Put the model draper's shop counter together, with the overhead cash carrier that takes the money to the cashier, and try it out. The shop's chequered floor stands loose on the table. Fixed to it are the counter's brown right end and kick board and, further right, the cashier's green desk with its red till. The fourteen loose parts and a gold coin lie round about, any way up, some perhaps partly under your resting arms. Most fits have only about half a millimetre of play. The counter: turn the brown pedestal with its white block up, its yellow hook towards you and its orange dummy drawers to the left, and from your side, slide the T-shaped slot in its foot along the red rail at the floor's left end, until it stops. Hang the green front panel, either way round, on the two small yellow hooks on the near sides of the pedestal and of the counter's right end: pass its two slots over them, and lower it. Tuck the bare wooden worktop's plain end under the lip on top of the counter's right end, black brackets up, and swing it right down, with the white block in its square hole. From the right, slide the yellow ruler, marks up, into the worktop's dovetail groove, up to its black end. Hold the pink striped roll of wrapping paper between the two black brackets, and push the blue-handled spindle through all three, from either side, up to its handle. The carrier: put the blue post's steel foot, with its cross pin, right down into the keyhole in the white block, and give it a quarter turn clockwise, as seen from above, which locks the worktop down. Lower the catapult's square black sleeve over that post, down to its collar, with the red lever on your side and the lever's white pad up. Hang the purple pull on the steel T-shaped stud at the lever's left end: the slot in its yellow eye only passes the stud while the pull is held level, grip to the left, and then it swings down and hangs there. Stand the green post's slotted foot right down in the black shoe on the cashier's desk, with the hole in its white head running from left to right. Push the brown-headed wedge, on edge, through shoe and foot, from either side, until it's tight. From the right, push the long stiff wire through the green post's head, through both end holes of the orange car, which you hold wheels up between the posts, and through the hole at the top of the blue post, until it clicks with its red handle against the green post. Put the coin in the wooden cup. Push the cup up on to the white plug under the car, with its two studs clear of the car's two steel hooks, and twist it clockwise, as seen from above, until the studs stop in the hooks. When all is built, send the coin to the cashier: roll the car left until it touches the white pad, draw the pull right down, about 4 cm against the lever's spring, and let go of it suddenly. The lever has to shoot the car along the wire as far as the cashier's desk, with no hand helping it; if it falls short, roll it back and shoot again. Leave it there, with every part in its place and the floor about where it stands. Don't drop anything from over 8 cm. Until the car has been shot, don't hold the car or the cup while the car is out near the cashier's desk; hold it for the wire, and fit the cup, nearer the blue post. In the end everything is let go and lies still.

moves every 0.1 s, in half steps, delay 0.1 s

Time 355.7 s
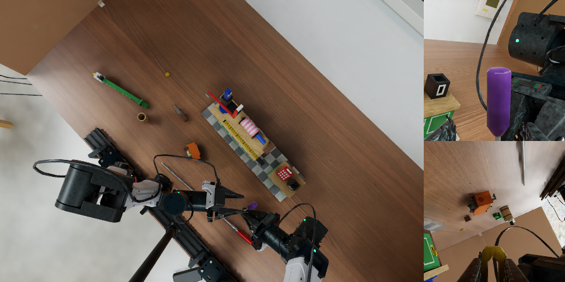C584 R520697218432555549427458446014 L518682227600497496495464407039

L526488498
L527488496
L529488497501500498500
L528486495
L524488497
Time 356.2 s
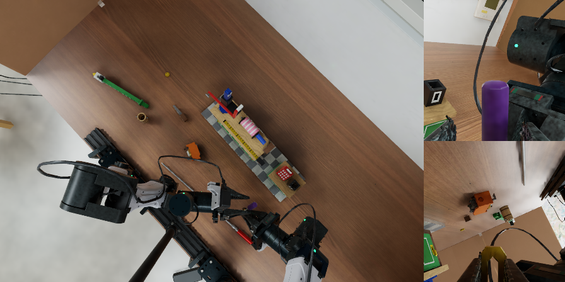C584 R520697218432555549427458446014 L521681226600497495495464407039

L518490501
L514490503
L512492502
L512492502
L512492502
L509492500
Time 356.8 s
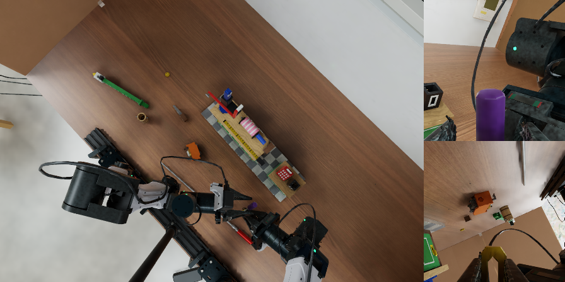C584 R520697218432555549427458446014 L523680226600496495494464407039

L505496503
L503498504
hold
hold
hold
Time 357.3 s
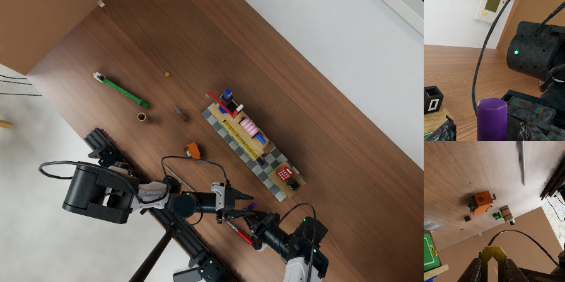C584 R520697218432555549427458446014 L524680226600496496495464407039

L501500498498502499460
L501498498498502499460
L501500498498500499484
L500500500498500499486
L500500500498500499486
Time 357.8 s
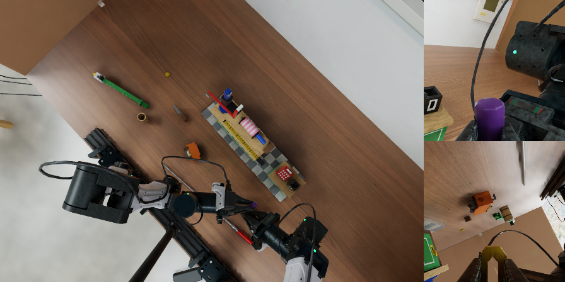C584 R520697218433555549427458447014 L524680226600496495494464407014

L500498500498500499486
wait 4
R500500500500500500516
R500500500500500500516 L500500500
R500500500500500500513
hold
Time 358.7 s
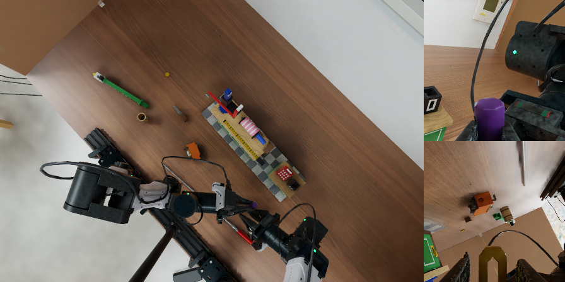C584 R520697218433555549427458447028 L524680226600496495494464407014

R529490484501496494500
R560480469504494488500
R584470466507494483500
R590470464507492483500 L499506506
R561474476514476466500 L499506506
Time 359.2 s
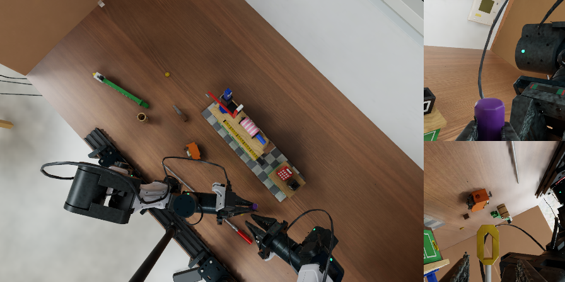C584 R526691212432555548428456447029 L524679225600495493492462408015

R540476490521462448500 L499504506
R530486500524450434500 L484494534492488507490
R527490505526444426500 L468482564480480512490
R531500514526440423500 L457432602464470503490
R535506519526440423500 L458394620454464493490
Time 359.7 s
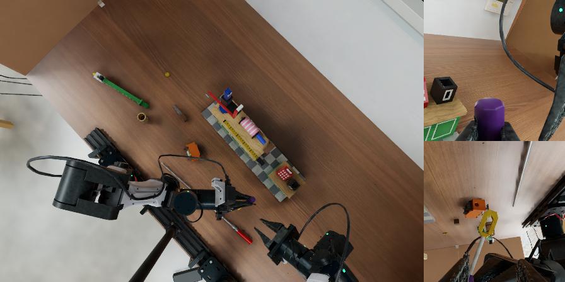C584 R530688211442571539437491423029 L521679234600504503504459409015

R530516521521440427500 L450406627447464492490
R525524518517440430500 L446426625446466496490
R527522526517442430500 L441446627443462496490
R531522530516442429500 L438456628442458494490
R533516540516442429500 L434470623440454493490
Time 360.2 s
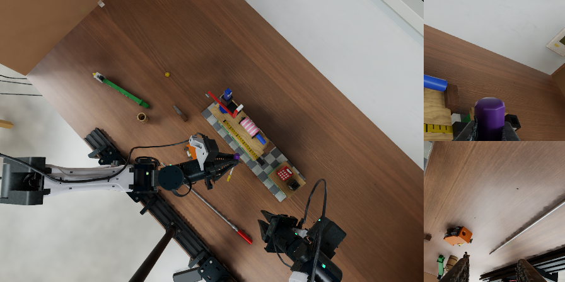C584 R533691217462586534472525407029 L510671261594516530533439429015

R533512548516444429500 L431480620439450495490
R531506556517446427500 L426488612439448492490
R530502562518446425500 L423490609439444487490
R527504569515448426500 L422504603439440487490
R524510574512450427500 L423514597438438489490
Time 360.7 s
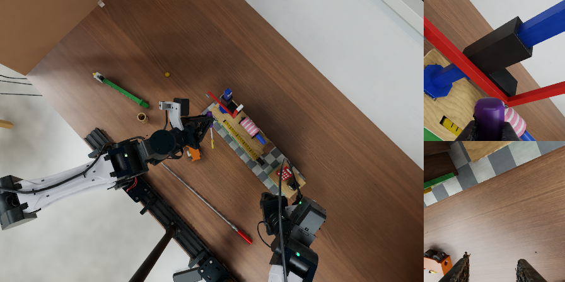C584 R536692232491590542529543414029 L489675291569542559562424482014

R515504581513452425500 L427516590440438488490
R509500584514456423500 L428516586442436485490
R498494588515458422500 L443514585453442486490
R490492590515462422500 L458512586458446489490
R478488591516466420500 L499506565474470493490
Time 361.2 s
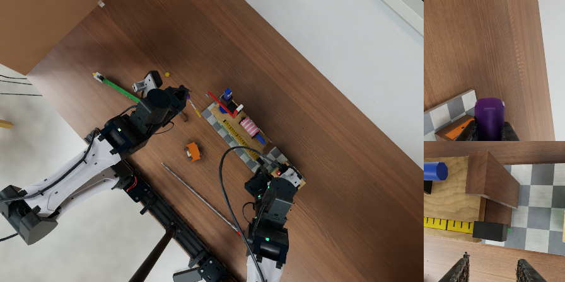C584 R533688251513579560570536438029 L473682309540564565560428534014

R469486592519470419500 L532500549488488493490
R451486587520474417500 L535492523497498494490
R437488582522480417500 L524486511499500493490
R417498569521486418500 L515482501500500491490
R405508558521492418500 L515482501502502492490
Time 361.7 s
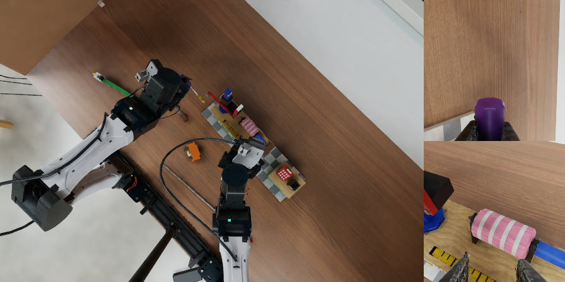C584 R518679273526548584594507466029 L474685317533571563557432547014

R394532536518498425500 L513484500502502492490
R388554519513504430500 L514484499501502494490
R401564503509502450500 L512486499501502494490
R414562495505500466500 L509490500
R461542493501504482500 L506498497
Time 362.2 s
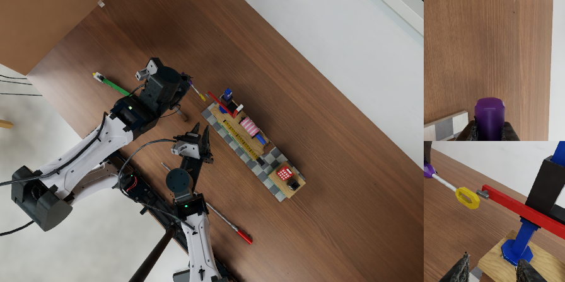C584 R489682281527518595595477477029 L475683318534569563555431546014

R492528498499508490500 L504498497
R513518500498510495500
R515518501497508496500
R512518502499508497500
R512518502499508497500
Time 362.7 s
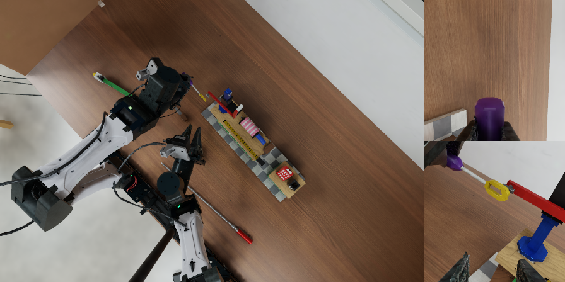C584 R484684280528516595593472477029 L475683318535569563555430546014

R510518503499506497500
R508512502
R506502501
hold
hold
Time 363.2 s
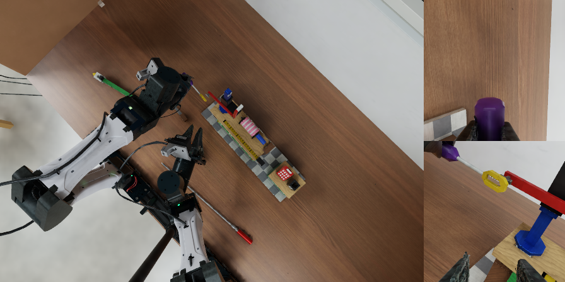C584 R485686280530516594592471475029 L476683317535569563555430546014

L501500494500492500490
L499502488498484499490
L497502489498480499490
L488500501499482502490
L488496509502486501490
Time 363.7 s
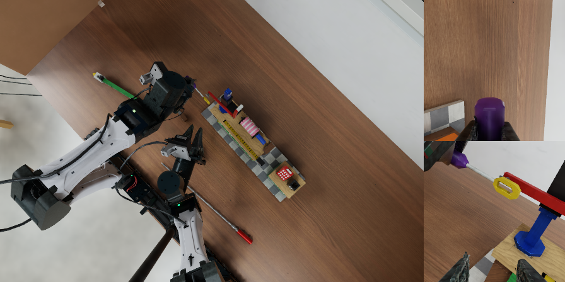C584 R485686280530515594592471475029 L478683315535569563552430548014

L492496511504490502490
L493498512503492504490
L494498511503492504490
L494500511503494504490
L493504508500494504490
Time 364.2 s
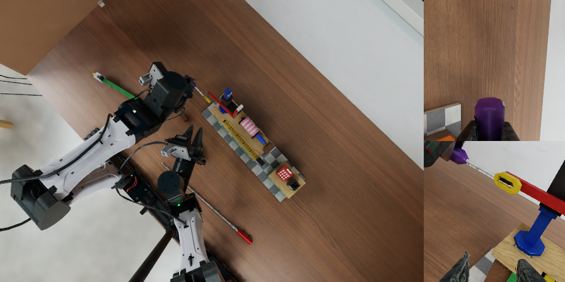C584 R485686280530515594592471475029 L478682315534569564551429549014

L493504508500494504490
L493504508500494504490
L494506506500494504490
L494506503
L496504503
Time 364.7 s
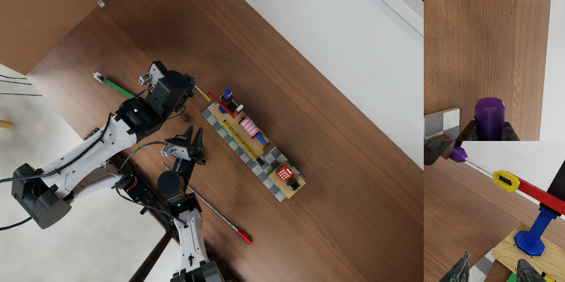C584 R485686280530515594592471475029 L477682316532569566550429550014

hold
hold
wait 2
L503500504
L506498510
L507498513501498498490
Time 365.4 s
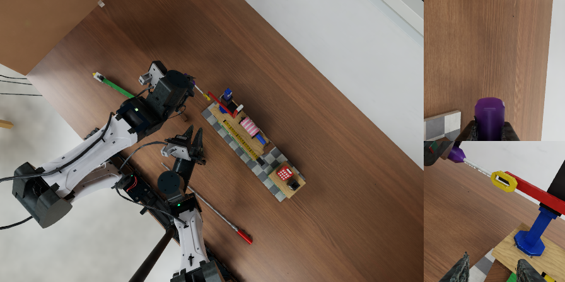C584 R485686280530515594592471475029 L477682317530569566550430551014

L507500513
L509498514
L507496513
L504496509
L502496505
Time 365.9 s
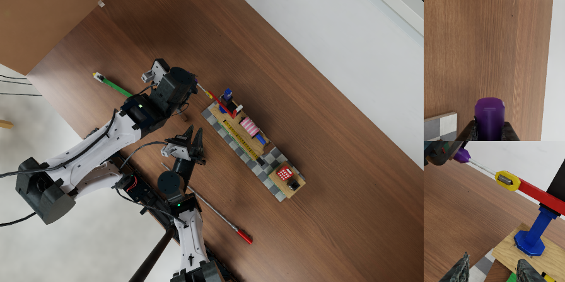C584 R485686280530515594592471475029 L479683318530570565550430551014

L502496505
L502496505
L500496504
L500496504
L498498504
hold
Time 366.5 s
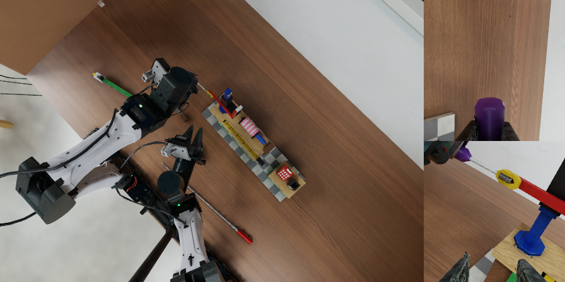C584 R485686280530515594592471475029 L479682319530569566550430551014

hold
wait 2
L504500505499508502490
L506500510499516502490
L508500511499520502490
L513498509500518500490
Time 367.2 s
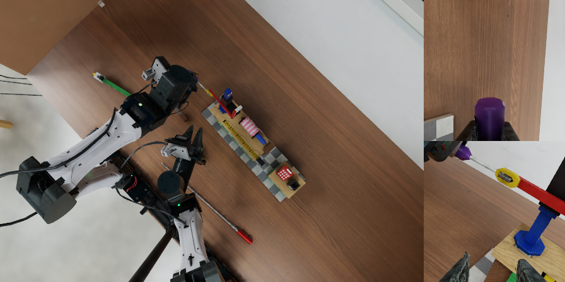C584 R485686280530515594592471475029 L479682320531569565551430549014

L520498506500514500490
L517498502498510499490
L511498501498508499490
L510498499499506497490
L508498498499506497490
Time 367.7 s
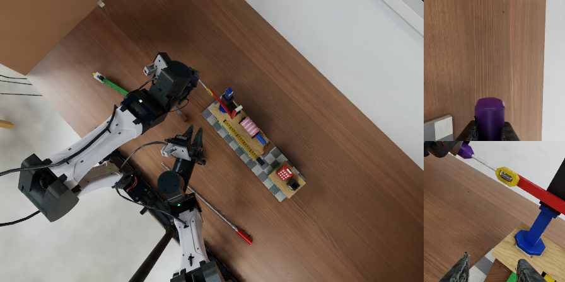C584 R485686280530515594592471475029 L480682322534569565554430546014

L507500499
L507500499
L505500498
L504500500
hold
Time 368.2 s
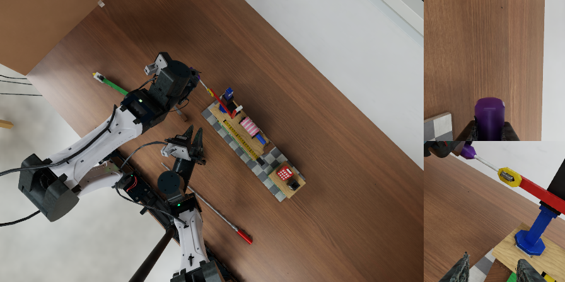C584 R485686280530515594592471475029 L481682321536569564555430545014

hold
hold
hold
L510512494480506482490
L521524486459512467490
L516548475443510458490
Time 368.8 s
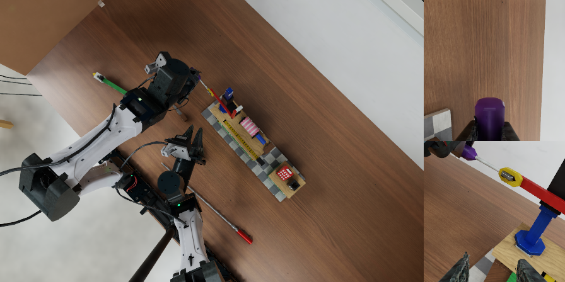C584 R485686280530515594592471475029 L482684322541571558552430549014

L511566463433504455490
L511564458432502454490
L510564456432502454490
L515558451432502454490
L517552448432500454490
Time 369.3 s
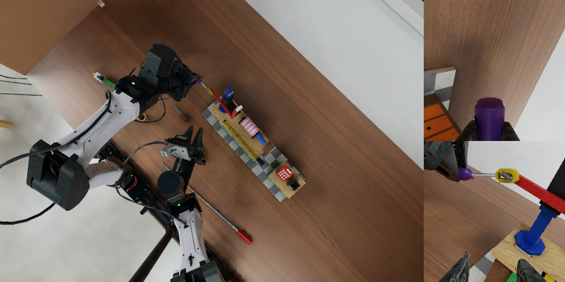C584 R485686280530515594592471475029 L483693320562572531533440573014

L519548444432500454490
L520546442431500456490
L518534458444502461490
L515522472458502468490
L508512477472502480490
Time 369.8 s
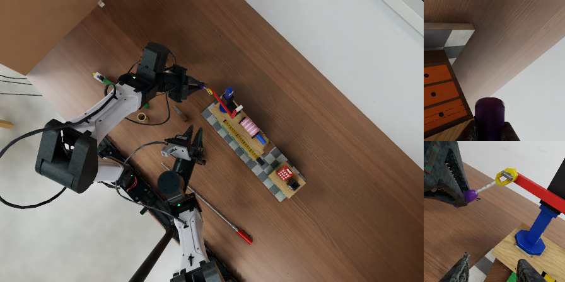C584 R485686280530515594592471475029 L486698317579560512521456587014

L502512480478500490490
L497512485484498496490
L496512486488496498490
L496510486489496499490
L494512486488496501490
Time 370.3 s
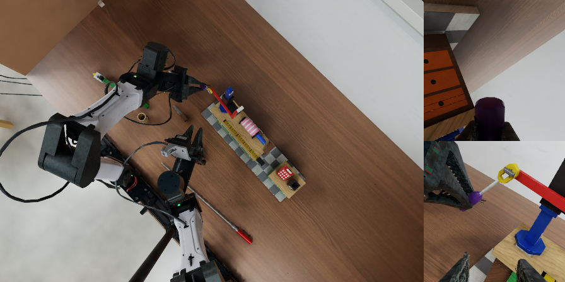C584 R485686280530515594592471475029 L488699316583556507519460590014

L495510488488498501490
L496508491493498501490
L495506493
L497506494
L497502496
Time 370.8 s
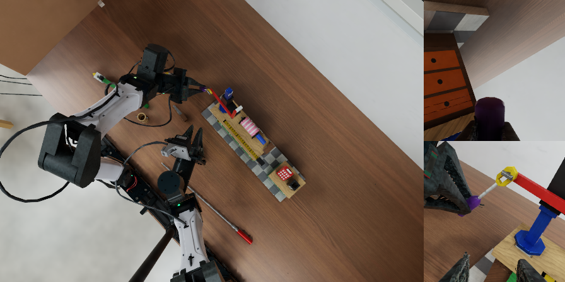C584 R485686280530515594592471475029 L487700315583556506518465592014

hold
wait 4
L502498501501500498524
L502498501501500498524
L502496501501500498518
L504496502
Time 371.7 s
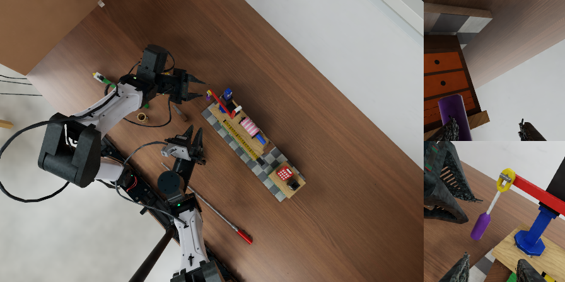C584 R485686280530515594592471475029 L487700314583556505517466592037

L488462505511504497500
L473428508521510495500
L453422511526508498500
L449426523531506501500
L418478542530500528500
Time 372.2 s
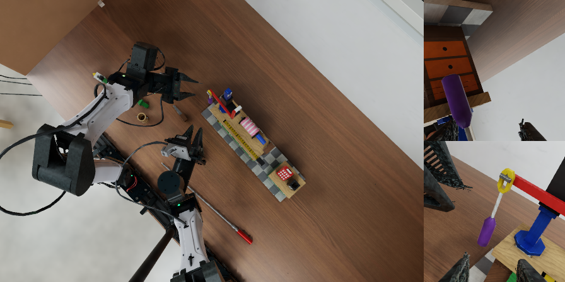C584 R485686280530515594592471475029 L479693314582557507518463591037

L391524564531492553500
L362540575535492574500
L342546574533496586500
L330544563525502593500
L323540550518508596500
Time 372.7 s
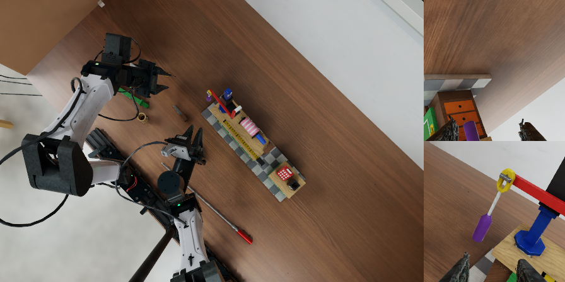C584 R485686280530515594592471475029 L453698321555582518526463589037

L318532534508514595500
L313526522501518596500
L318522513492522591500
L322520506485524587500
L365538498482516563500
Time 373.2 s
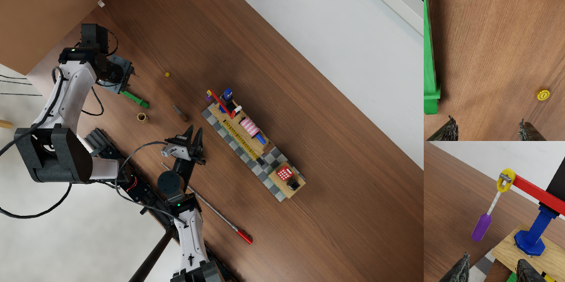C584 R485686280530515594592471475029 L421703323509599513546484587037

L405556490480510541500
L447544489484506525500
L468532492489504517500
L480516496493504512500
L481512497494502511500
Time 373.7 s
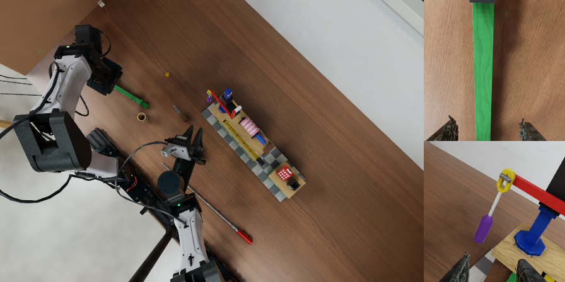C584 R485686280530515594592471475029 L412708322496600507550496586037

L483512498494502511500
L483512498494502511500
L488510498495502509500
L491506500497502505500
L496502500
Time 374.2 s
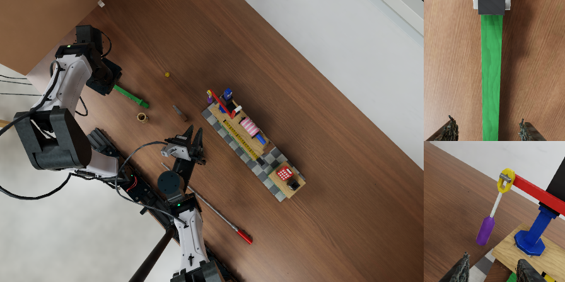C584 R485686280530515594592471475029 L410710321492600504551500586037

hold
hold
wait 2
L502524505501500498500
L501544510504500497500
L502548501
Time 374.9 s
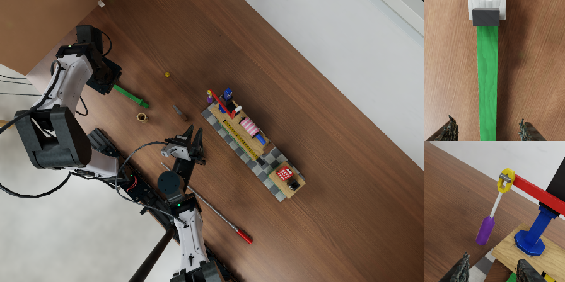C584 R485686280530515594592471475029 L409713324491599507552498586037

L501542494
L502534496
L502532496
L503528495
L503520495
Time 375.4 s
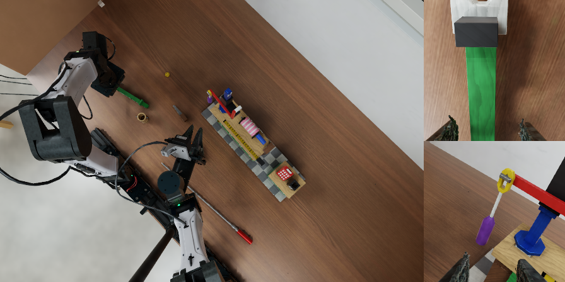C584 R485686280530515594592471475029 L409720323491599506552499586037

L503516495
L503518495
L501520494496500498500
L502520492
L501514494
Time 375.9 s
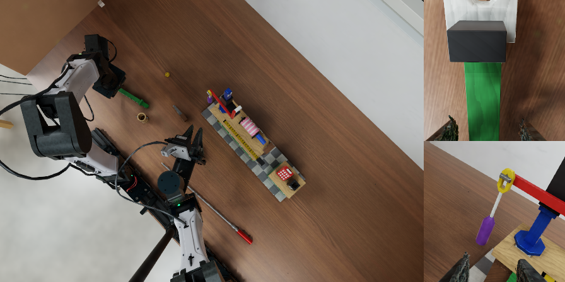C584 R485686280530515594592471475029 L408724323491599505552500586037

L501508494
L502504496
L502502496
L502502496
L504502497
L504502497
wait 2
L502500501499500497462
L502500501499500497462
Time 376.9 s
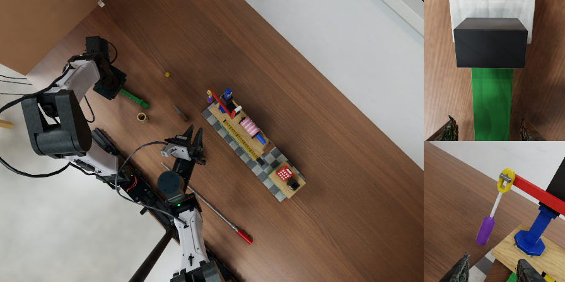C584 R485686280530515594592471475029 L408725322491600505552500586014

L502500501500500500486
L502500501500500500486
L502500501500500500486
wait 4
R536488488507506520500 L501452512504500500490
R574474476513512539500 L498406520511500501490
R614476448516522554500 L520368538528510499490
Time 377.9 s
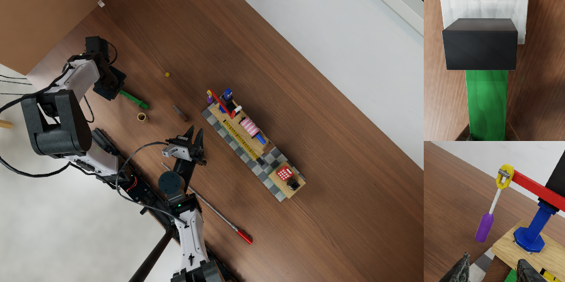C584 R489689279532518593593475473029 L408723320492600499552504586014

R631470430521530562500 L540344556545518497490
R629484413522532564500 L563332552554528493490
R625502406520534563500 L581332544558538490490
R620510404522536564500 L595332538561544488490
R615512401527536564500 L605332532562550486490
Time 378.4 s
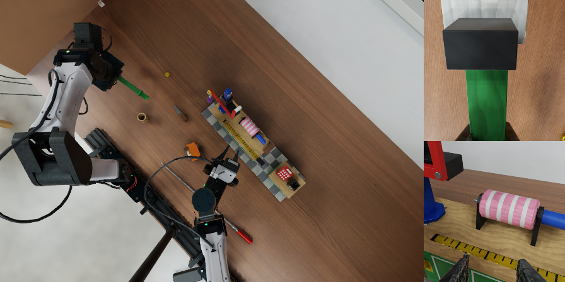C584 R518689260547524585586510449029 L419695328498595530564478574014

R609520400531538564500 L616336524561556483490
R605530398532538563500 L624340519561558483490
R598538398533540561500 L630344507561562483490
R596542397535540557500 L634346495560564482490
R577546412525536543500 L635350482558566481490
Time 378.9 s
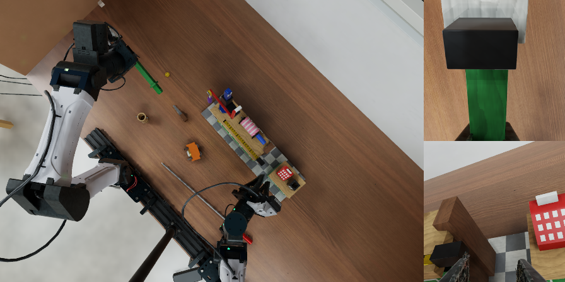C584 R541698238561531572557546432029 L442669331524578559580450534014

R559552425513530527500 L636350471558568481490
R530532457508516515500 L636354458557570483490
R511520479504508509500 L635356448557570483490
R501506494502502505500 L633358435558570481490
L628360426556572480490
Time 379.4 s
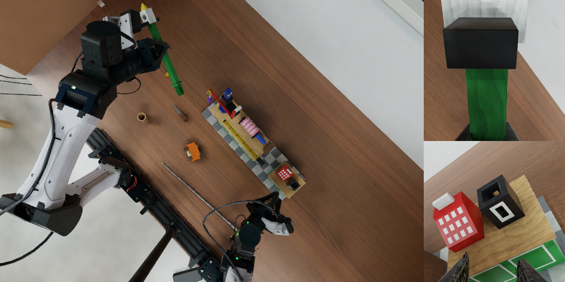C584 R548704229567535566543555428029 L467650327555555563578439485014

L626372418553572481490
L628382414551572482490
L623390403552572480490
L618392395552572480490
R503496499 L609398382553572478490
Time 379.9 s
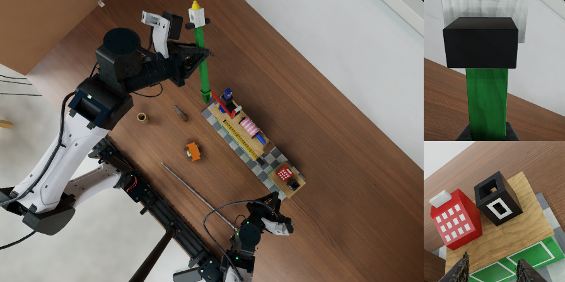C584 R548705228566536566542555428029 L493632314585529544552443436014

R502496501 L604398374554572477490
L596406363553572474490
L589414360554572472490
L582426351552572471490
L577436348550572470490
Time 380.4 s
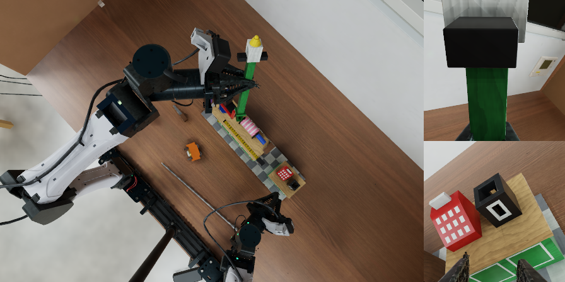C584 R548704228566536566541556428029 L517618292600506505507463407014

L573452344548570469490
L568464344548570467490
L566484345544566469490
L563500350539564469490
L563524359534560471490
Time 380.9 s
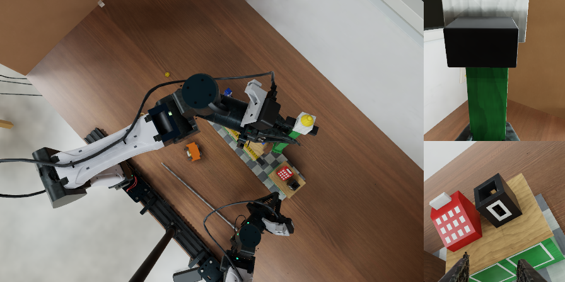C584 R548704228566536566541556428029 L538617260590492456456494411014

L561542369529556475490
L563568387523548483490
L562580402519542485490
L560592426513532493490
L559602445508524498490
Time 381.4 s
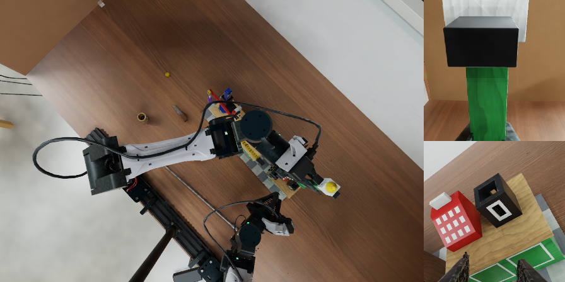C584 R548704228566536566541556428029 L554637239571493430430506429014

L552600471504516502490
L550600488502510505490
L529588497502506505490
L510576499503504504490
L497536496
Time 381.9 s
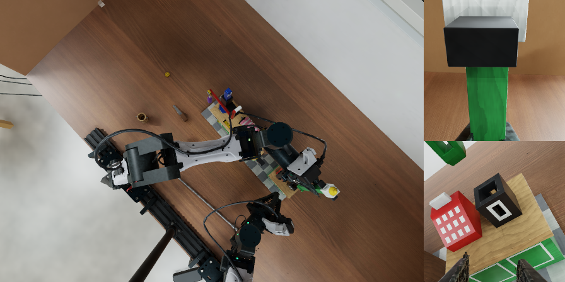C584 R548704228566536566541556428029 L563662238568499427427499432014

L494514494
L494502494
L494498494
L494498494
L494498494
